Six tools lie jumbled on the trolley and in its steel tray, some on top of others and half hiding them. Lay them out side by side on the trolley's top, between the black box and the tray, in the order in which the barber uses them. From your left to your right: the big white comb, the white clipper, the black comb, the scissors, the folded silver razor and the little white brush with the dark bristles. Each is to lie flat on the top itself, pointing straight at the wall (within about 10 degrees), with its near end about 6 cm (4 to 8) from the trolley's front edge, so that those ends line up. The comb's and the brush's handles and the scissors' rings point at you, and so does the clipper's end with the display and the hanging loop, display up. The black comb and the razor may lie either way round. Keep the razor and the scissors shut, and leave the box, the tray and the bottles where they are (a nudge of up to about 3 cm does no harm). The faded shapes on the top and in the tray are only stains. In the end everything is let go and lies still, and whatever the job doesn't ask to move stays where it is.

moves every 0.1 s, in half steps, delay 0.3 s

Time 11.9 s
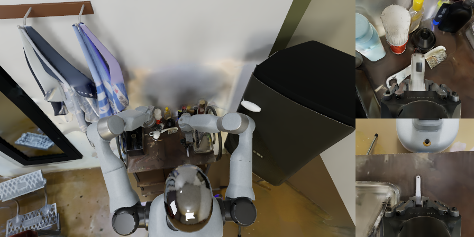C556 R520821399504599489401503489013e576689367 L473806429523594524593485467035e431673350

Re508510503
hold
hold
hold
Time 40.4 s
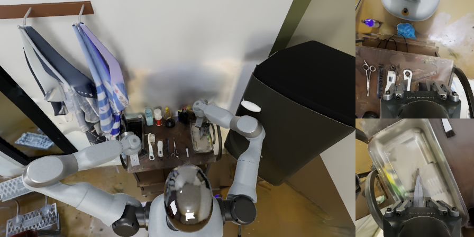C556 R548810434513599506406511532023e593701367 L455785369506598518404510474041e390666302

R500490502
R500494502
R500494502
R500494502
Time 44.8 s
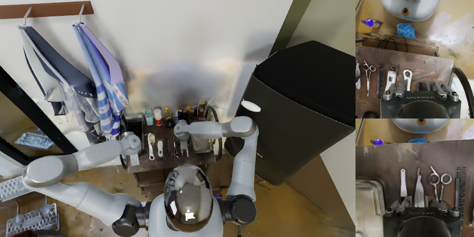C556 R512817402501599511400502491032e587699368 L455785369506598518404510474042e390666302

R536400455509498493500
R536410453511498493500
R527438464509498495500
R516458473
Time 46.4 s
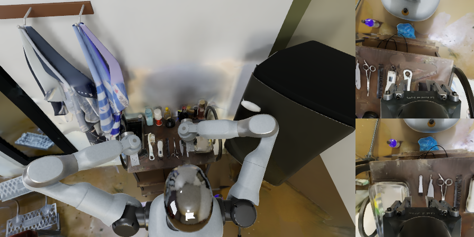C556 R522789391507598520401509491032e597679357 L455785369506598518404510474042e390666302

hold
hold
hold
hold
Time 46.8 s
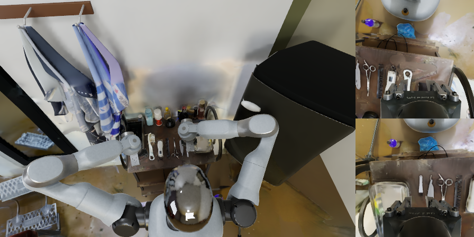C556 R522789391507598520401509491032e597679357 L455785369506598518404510474042e390666302

hold
hold
hold
hold
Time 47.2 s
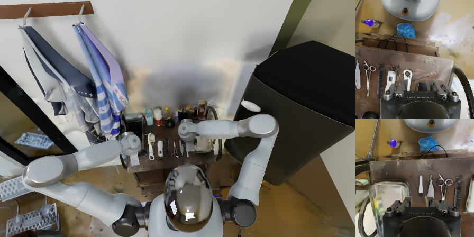C556 R522789391507598520401509491032e597679357 L455785369506598518404510474042e390666302

done
